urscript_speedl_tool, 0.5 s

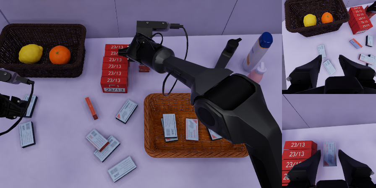R 13 616 487, 3 81 59, 100 0 -4, 53. L -343 550 270, 15 86 49, 96 -1 -28, 53. Camera 685, 0 88 47, 100 0 0

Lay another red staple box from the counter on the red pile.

speedl(in_tool([0.031, -0.035, -0.117, 0.12, 0.06, -0.05]), a=5) # right
rq_move(116) # right
speedl(in_tool([0.000, 0.000, 0.000, 0.00, 0.00, 0.00]), a=5) # left
rq_move(117) # left
